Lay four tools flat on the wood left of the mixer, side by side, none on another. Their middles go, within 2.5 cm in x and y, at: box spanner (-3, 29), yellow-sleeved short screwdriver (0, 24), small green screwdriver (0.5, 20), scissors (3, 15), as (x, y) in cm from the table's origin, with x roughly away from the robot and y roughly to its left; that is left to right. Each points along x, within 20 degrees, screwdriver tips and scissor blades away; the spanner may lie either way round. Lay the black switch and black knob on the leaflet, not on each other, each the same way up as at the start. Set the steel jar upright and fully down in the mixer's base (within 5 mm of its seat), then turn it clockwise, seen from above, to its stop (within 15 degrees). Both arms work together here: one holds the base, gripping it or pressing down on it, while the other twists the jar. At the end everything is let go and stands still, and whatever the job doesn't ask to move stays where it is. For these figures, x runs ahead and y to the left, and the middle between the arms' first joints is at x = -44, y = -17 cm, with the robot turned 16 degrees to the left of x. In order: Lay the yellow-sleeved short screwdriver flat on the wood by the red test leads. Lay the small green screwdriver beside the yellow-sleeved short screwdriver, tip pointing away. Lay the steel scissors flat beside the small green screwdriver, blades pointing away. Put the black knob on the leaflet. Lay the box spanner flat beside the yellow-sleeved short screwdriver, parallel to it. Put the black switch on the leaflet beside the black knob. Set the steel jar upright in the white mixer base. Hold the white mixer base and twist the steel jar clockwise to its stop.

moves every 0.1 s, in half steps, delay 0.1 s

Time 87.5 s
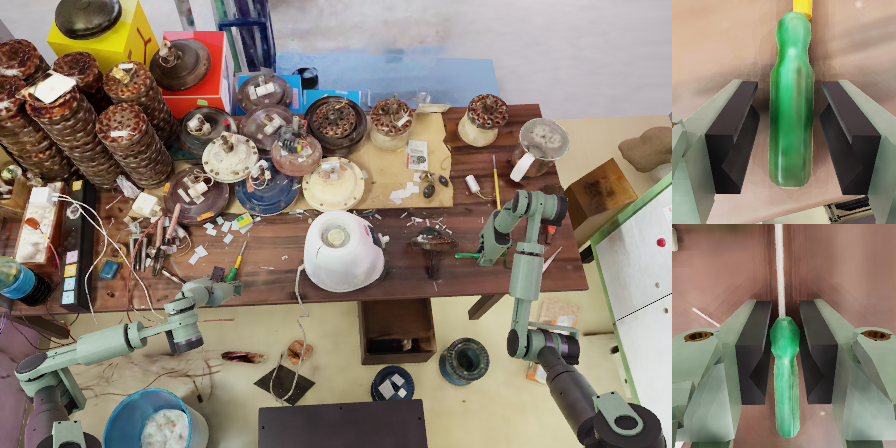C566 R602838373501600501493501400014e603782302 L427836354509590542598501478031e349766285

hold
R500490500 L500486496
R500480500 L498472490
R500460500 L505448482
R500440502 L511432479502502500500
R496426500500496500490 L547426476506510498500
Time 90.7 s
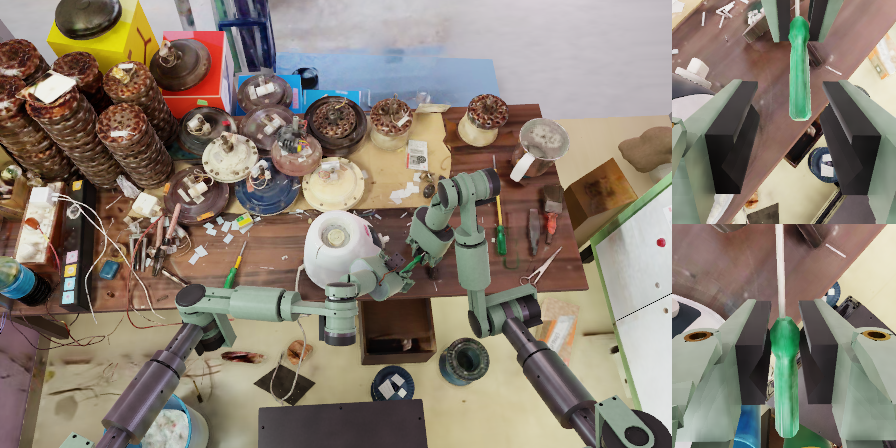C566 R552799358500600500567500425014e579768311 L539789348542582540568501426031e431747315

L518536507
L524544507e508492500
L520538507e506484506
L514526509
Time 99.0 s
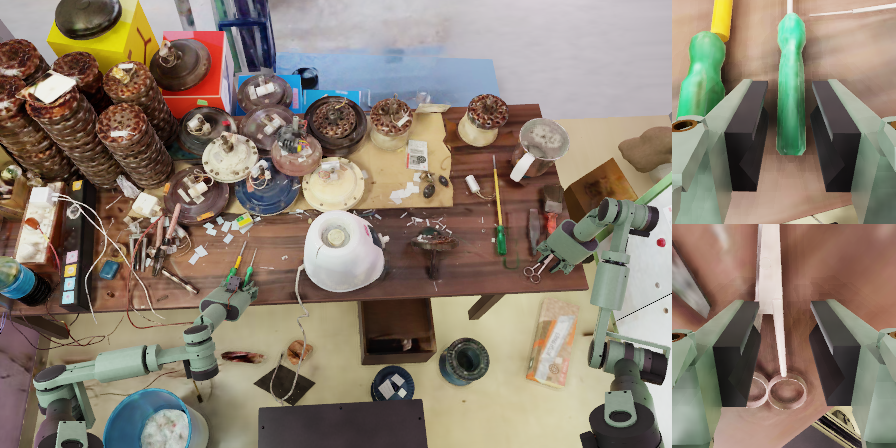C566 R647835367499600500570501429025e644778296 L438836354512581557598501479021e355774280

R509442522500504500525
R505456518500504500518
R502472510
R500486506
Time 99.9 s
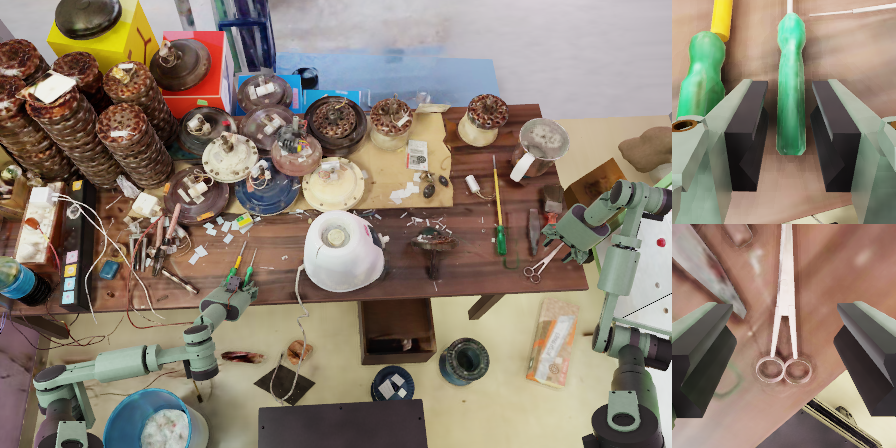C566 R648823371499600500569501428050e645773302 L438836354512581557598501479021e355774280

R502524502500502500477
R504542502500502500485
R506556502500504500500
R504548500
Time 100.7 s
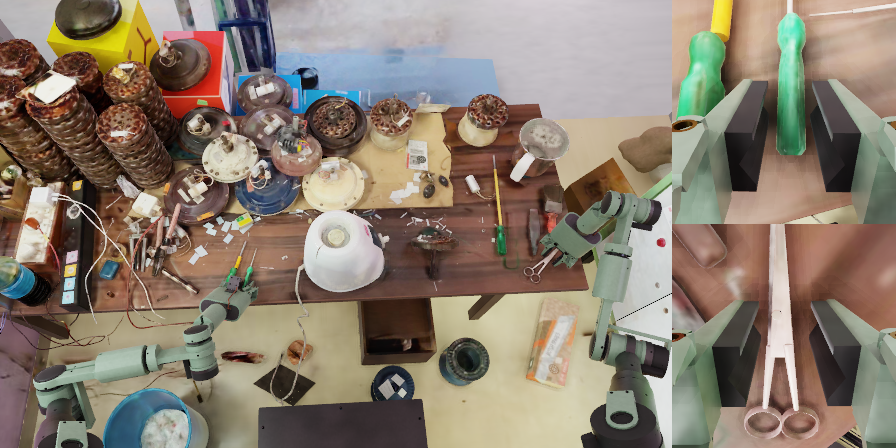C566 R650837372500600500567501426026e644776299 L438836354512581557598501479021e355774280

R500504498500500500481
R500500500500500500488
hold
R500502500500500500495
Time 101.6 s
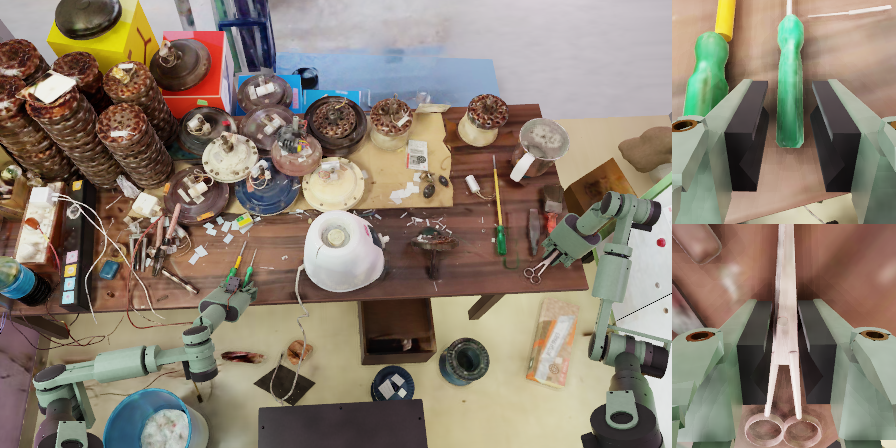C566 R650837371499600500567500426013e643776299 L438834353511582557598501479021e355774281

R468428496 L533422474500508500514
R444428491 L559418471500514500500e548506534
R422432488 L576414470500520500500e564508541
R411434486 L582414468500520500500
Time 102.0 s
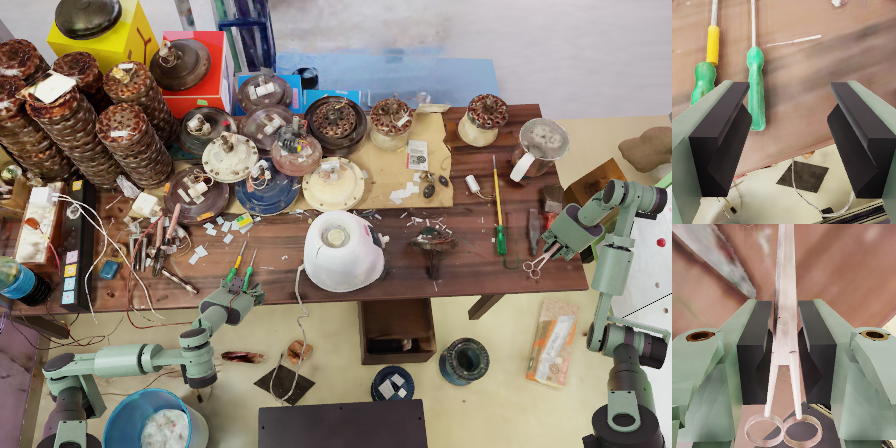C566 R642820370500600500566500425013e641773304 L446816346515582555596502471039e361772288

R406434487 L586418470500520500500
R405436487 L591420472500522498500
R403448487 L599432477502524498500e598492545
R399456485 L607448477500524500500e604496535
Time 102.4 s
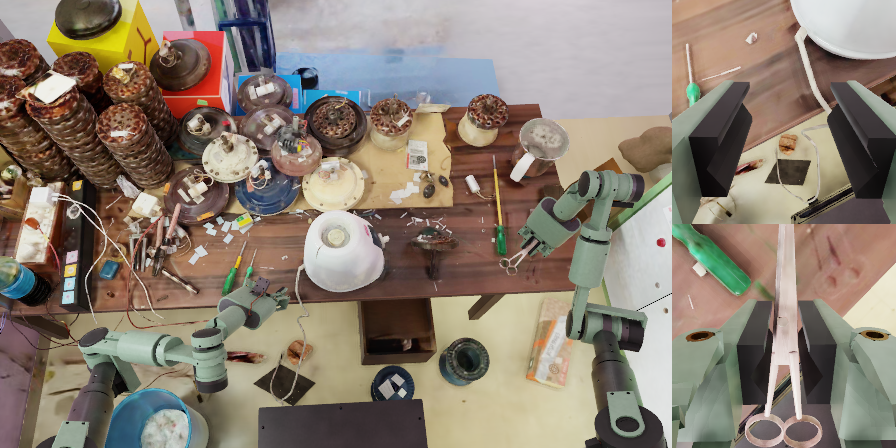C566 R624808367499600500566501425013e631772309 L463801340523582552591501458039e376770299

R393472485 L615464480500524500500
R389484485 L623474482500526498500
R385490482 L627480484500526500500
R383494484 L625480486500526500500e591482514
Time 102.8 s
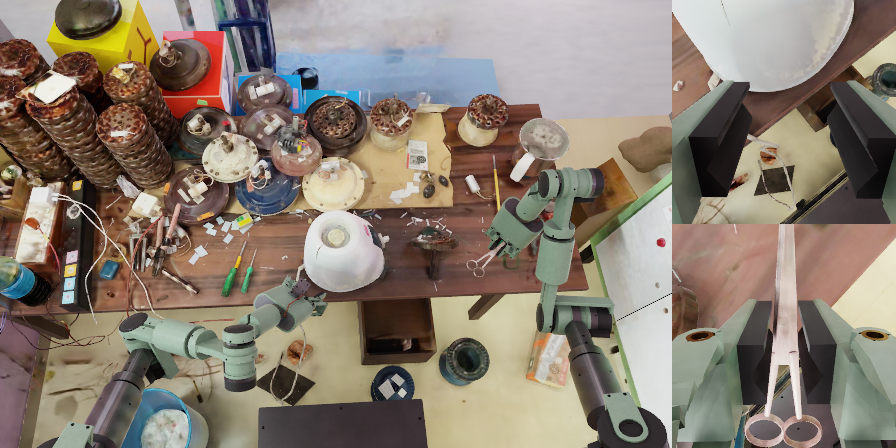C566 R601801364499600500566501425013e616772314 L487792336533582547581500442039e397768306

R385496482 L620484496500522500500e586480510
R385496482 L622486502500518498500
R385496482 L615490526500512498500
R385496482 L612494543500508500500
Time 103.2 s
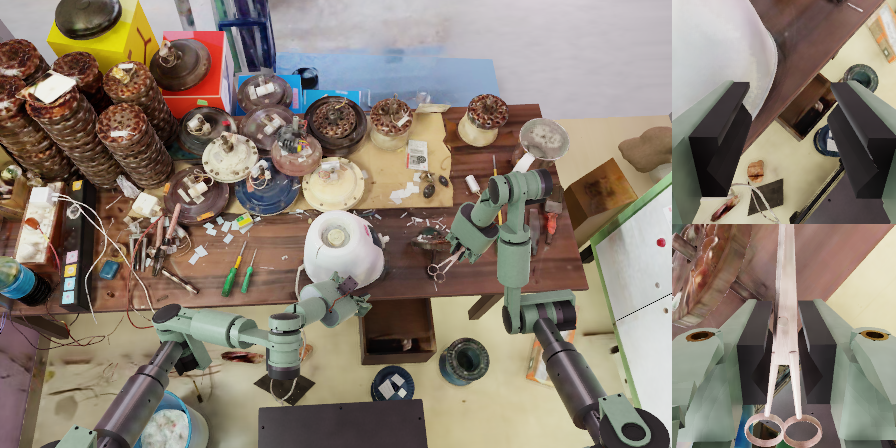C566 R573800360499600500566501425013e596771313 L517789336541582540570500428039e417761310

R403496485 L594494547e557442523
R416496488 L582496546e549440522
R442498491 L554494535
R466498494 L531498522
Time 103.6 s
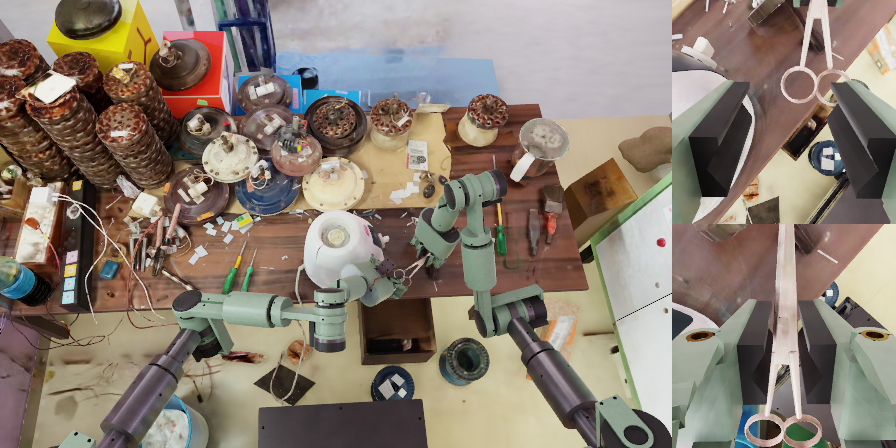C566 R555799357499600500566501425013e583770312 L534789345542582539568500427039e428752314

R484500497 L516500507
R496500500 L504498502e498484510
Le494486510
hold
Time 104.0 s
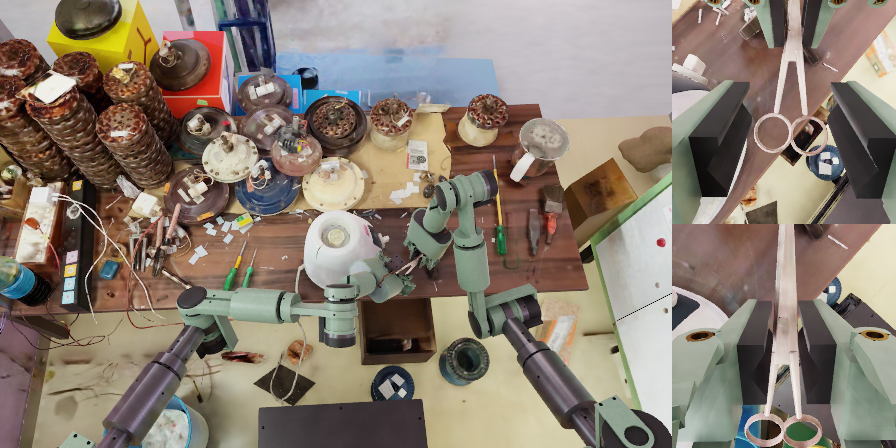C566 R551799357499600500567501426013e580769311 L539789346542582539567500426039e431749314

hold
hold
L504514502
L510524506
L516538509500504500500
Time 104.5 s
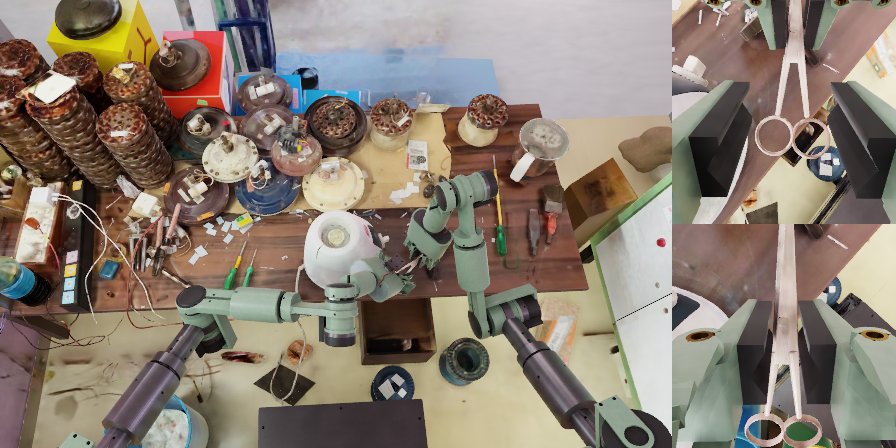C566 R551799357499600500567501426013e580769311 L539790347542582539568500426039e431748315

L521546511e496492506
L517538511e498484510
L513524511
L504512508500502500473
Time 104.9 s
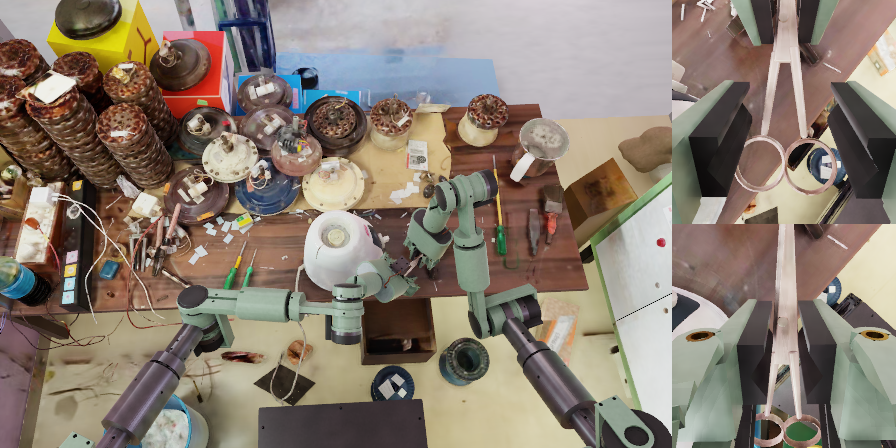C566 R551799357499600500567501426013e580769311 L543798349543582538566500425039e431748315

L500502502500502500473
L500500500500500500481e496484510
L500500500500500500492e496486508
L498500502500500500492
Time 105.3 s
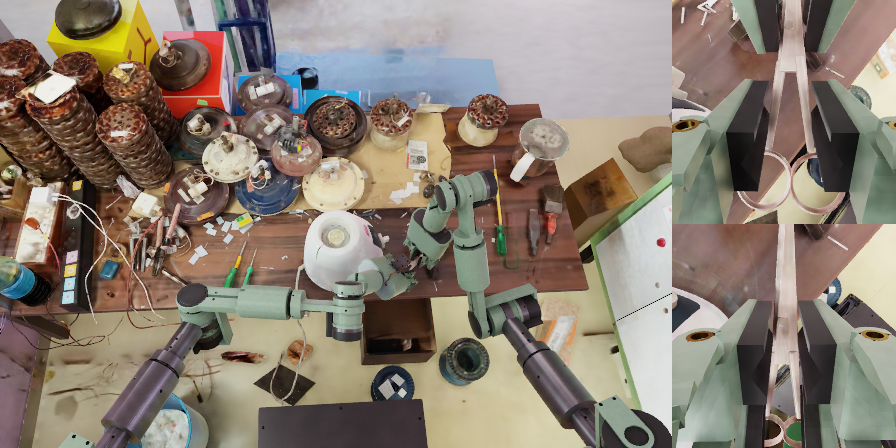C566 R551799357499600500567501426013e580769311 L544799351543582538566500425021e431747315

L500500502500500500492
hold
hold
R500500500500498500524
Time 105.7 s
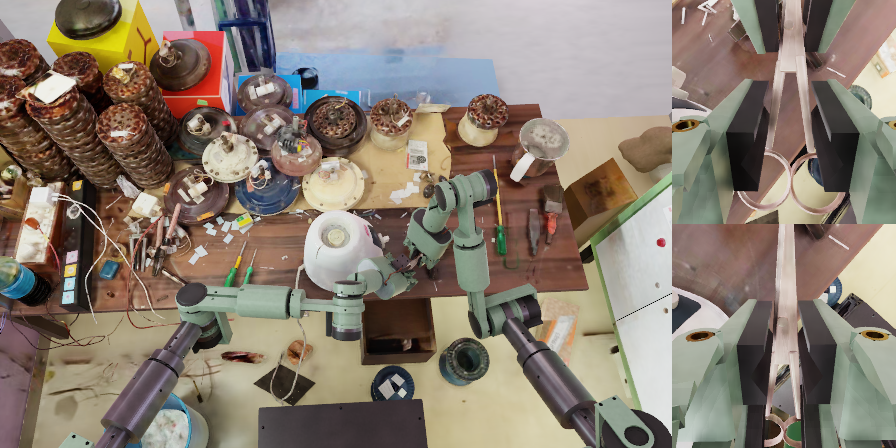C566 R551799357499600500567501425013e579769311 L544799351543582538566500425021e431746316

R500500500500498500524
R500500500500500500519
Le498490506
R500492498 Le498486508
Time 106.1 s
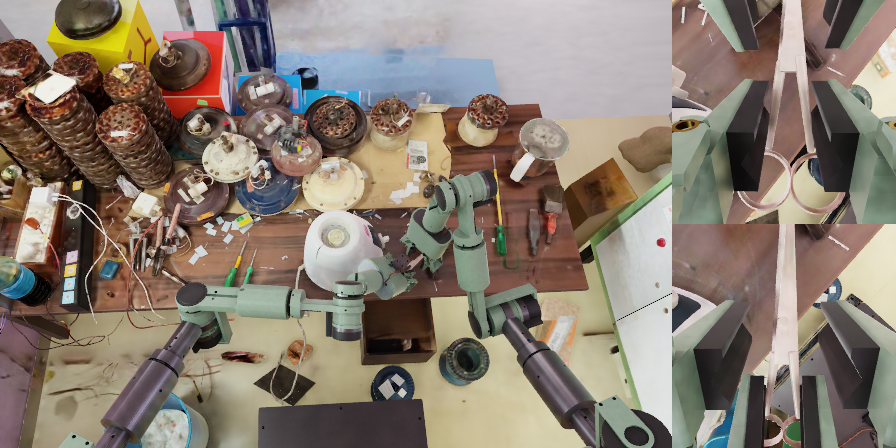C566 R551799357499600500567501426035e579769311 L544800351543582538566500425021e431746316

R500484500
R502472504502498498500 L488500489
R504460508 L479502481
R516478533508482498515 L461484472500498500490e467488516
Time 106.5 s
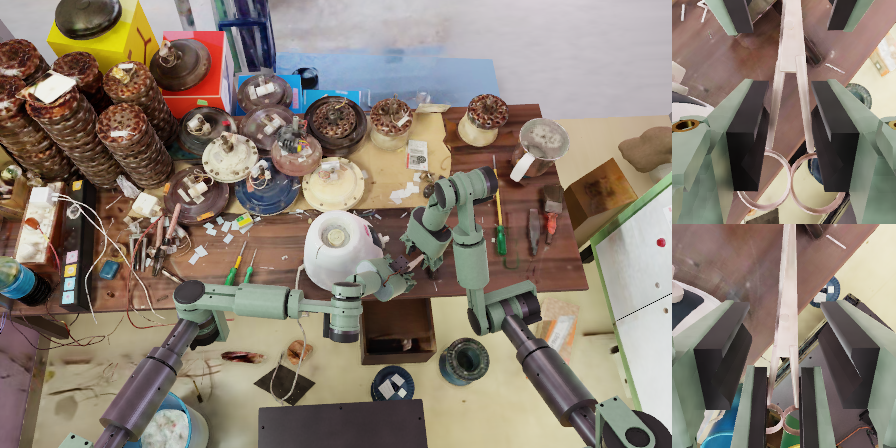C566 R550795357499600500568501427035e580767313 L542799349543582538566500425021e429745317

R527498557514468499515 L444466465500494500490e459480520
R536512574518462497511 L437432479500488502490
R542520582520458495500 L434402491500484500490
R542524584520458495500 L426406496502482500490
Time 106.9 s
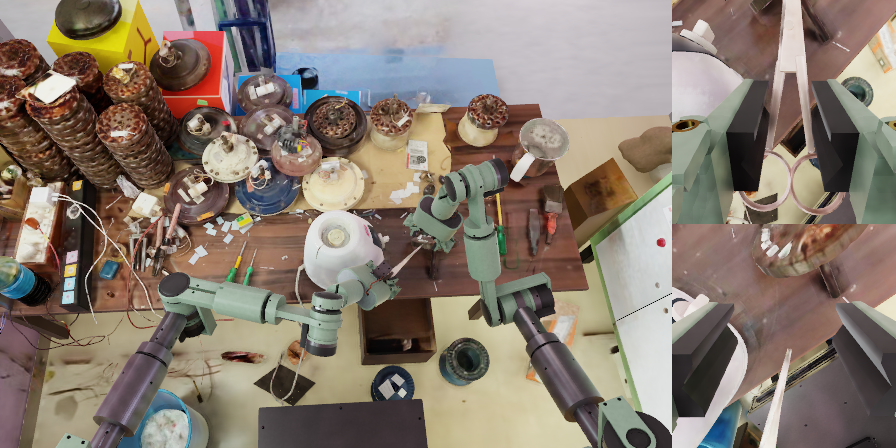C566 R556794370500599512584507447049e587765317 L530789344540582541571500430020e422742320

R542524582518458495500 L418424500500482502490
R542528582520458495500 L402452507500480502490
R540534578520458497500 L389472513500478500490
R538540576518460497500 L377490518500478500490
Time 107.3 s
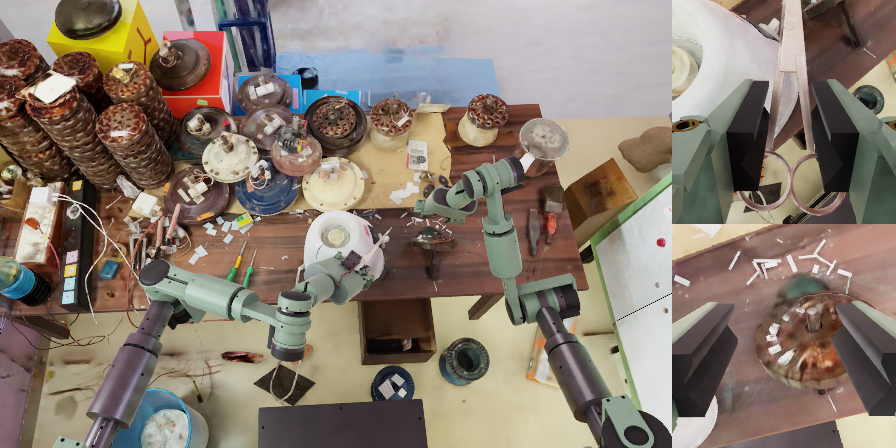C566 R565800388497596527597509479049e601768317 L511773344534582546581500441020e414736324

R540544574516462497500 L373502518500478502490
R538548574518462497500 L373510520500476502490e422534488
R539552572518464497500 L377514520500476500490e425542480
R535550568516464497500 L395540517500480500490
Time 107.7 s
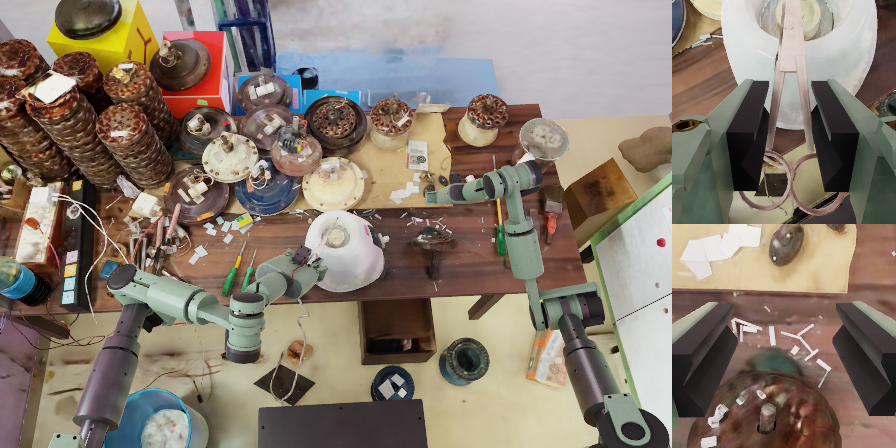C566 R572808403490592537599508508049e612771315 L488773348526582551589501454020e400740323

R533548566516466497500 L409562518500482502490
R527540553512474497500 L427586518498484502490
R524530543510480498500 L439608519498486500490e433574441
R515520529506486500500 L443616517500488500490e437578431
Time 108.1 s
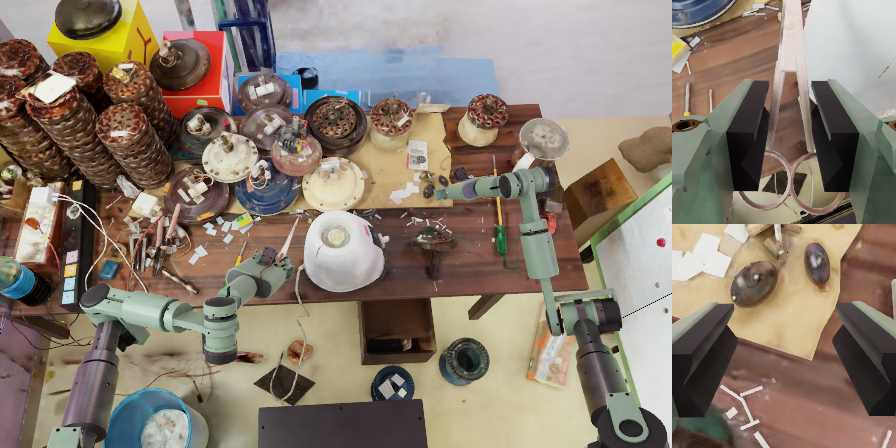C566 R579819417482588544594502535049e622772313 L466787353518581555595500468020e382751315

R509512516504492500500 L443618515498488500490
R504504508 L451616514498488500490
L455616512498490500490
L474604507
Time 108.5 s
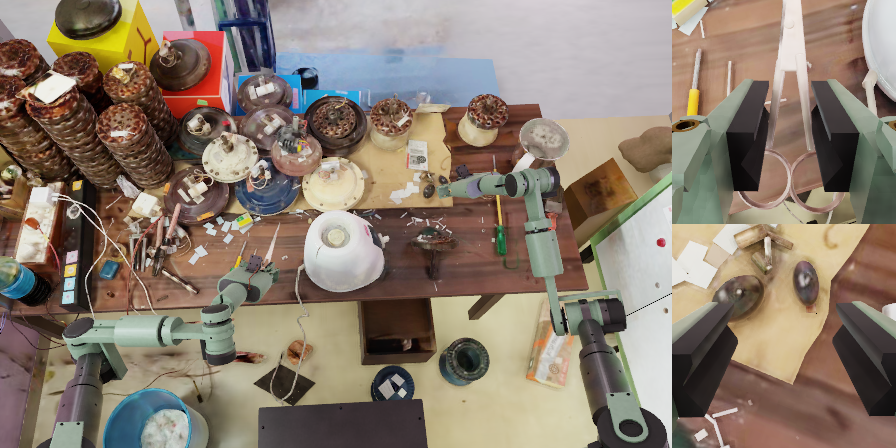C566 R580821421479587546591501540049e623772313 L455811358514581557597500477020e370765301

L490594500500498500490e490542453
L498568496e502534464
L502544492
L502518498
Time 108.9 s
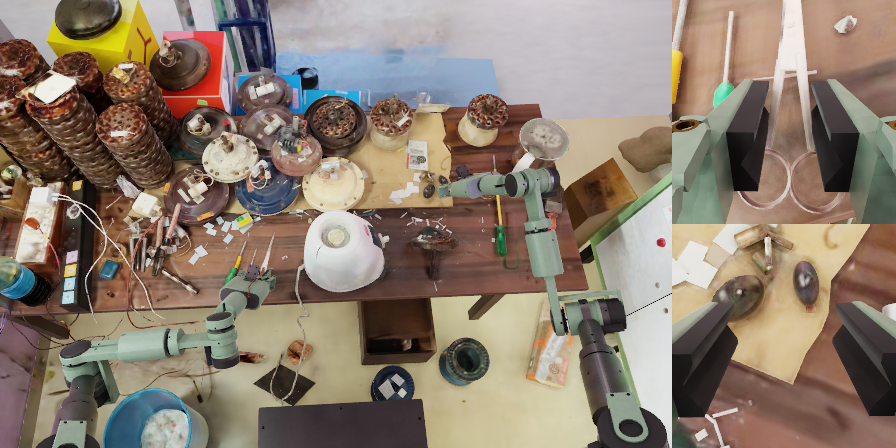C566 R580821421479587546591501540049e623772313 L451829358511582557598501480021e367772293

L504504498
L504502496
L504502498
hold
hold
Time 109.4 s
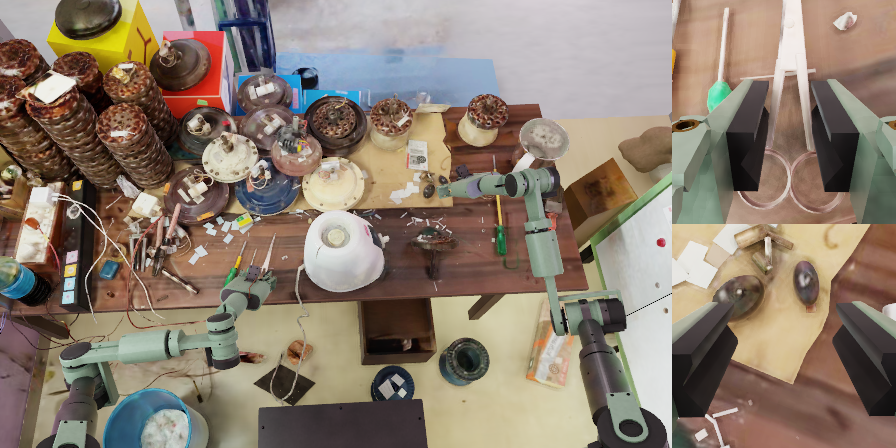C566 R580821421479587546591501541049e623772313 L451830358512581557598501479021e366772292

hold
hold
hold
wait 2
R501510512500496500482 L500504500
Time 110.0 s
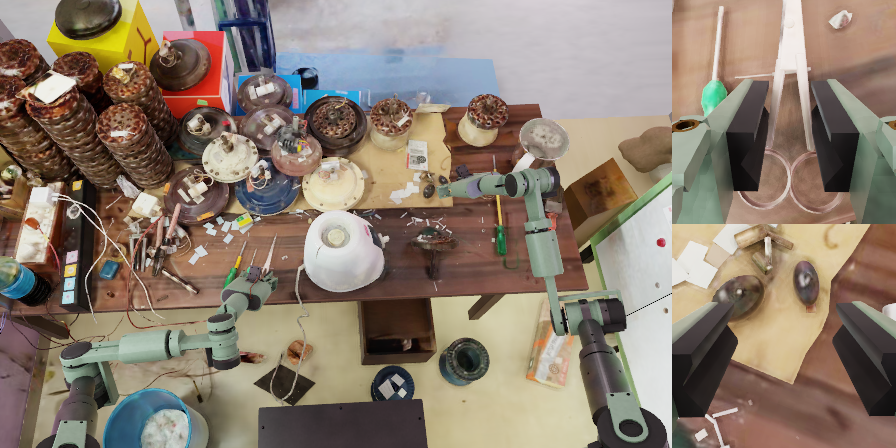C566 R580821421479587546591501541049e623772313 L452830358512581557598500479021e367772292

R501520522500492500482 L500508500
R502536538500486500488 L500514500
R501548552500482500500 L500518500
R498544540498490500500 L498518498
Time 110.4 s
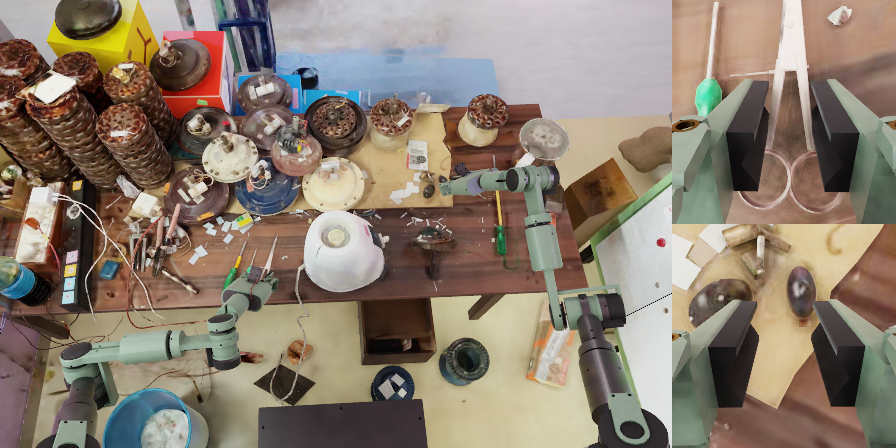C566 R581828426476587543587500549029e622769316 L452832358512581557598500479021e367773291

R495534526 L500518500
R493528516 L500516500
R491524512 L500512500
R496514506502498502480 L500506500500500500514
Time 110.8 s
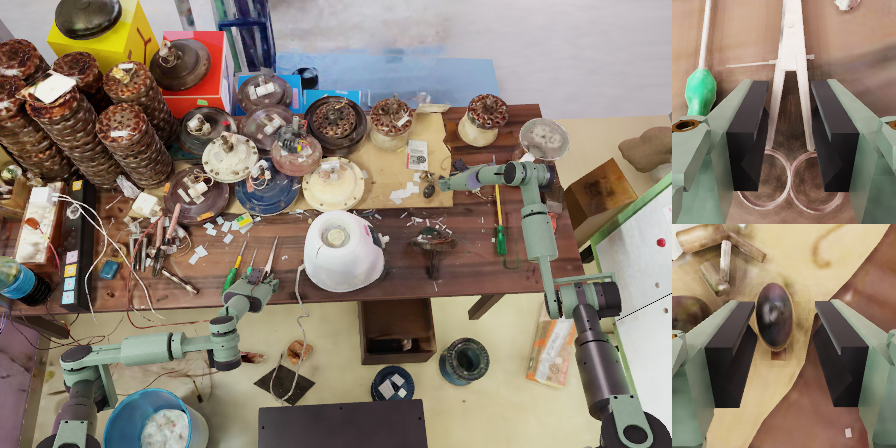C566 R582835432475587542586500551029e619765320 L452835358512581557598500479021e366773290

R498502500500498502480 L500500500498500500514
R500500498500500500487 L500498500500500500512
R500500500500500500492 L500500500500500500505
R500502500500500500492
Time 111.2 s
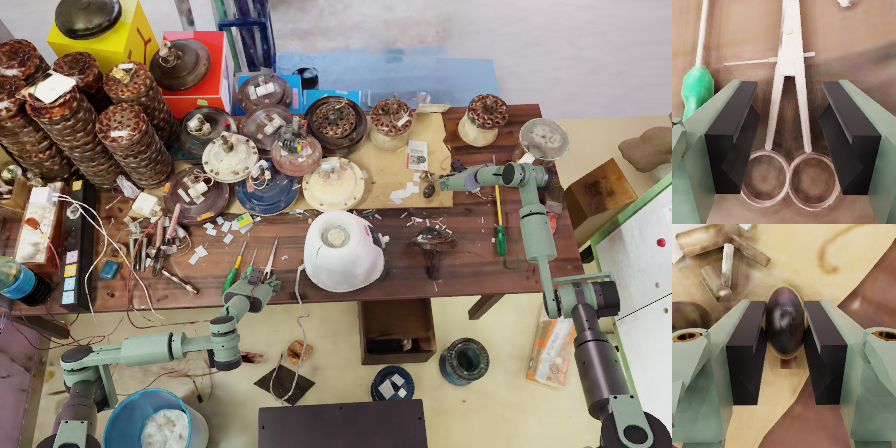C566 R581835433474587543586500552019e618764320 L452836358512581557598500479031e366773290

R500500500500502500492
hold
hold
hold
